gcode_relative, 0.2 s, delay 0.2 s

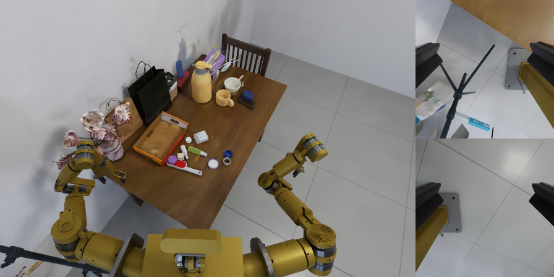R 432 -459 134, 0 -1 -100, 1 -100 1, 91. L 364 472 131, -1 -1 -100, 5 -100 1, 91. Camera -124 -40 1334, 55 1 -83, 3 -100 1

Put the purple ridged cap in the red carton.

T2 G91 G1 X29.3 Y-52.2 Z-10.4 A1.3 B0.2 C6.3 S91.0
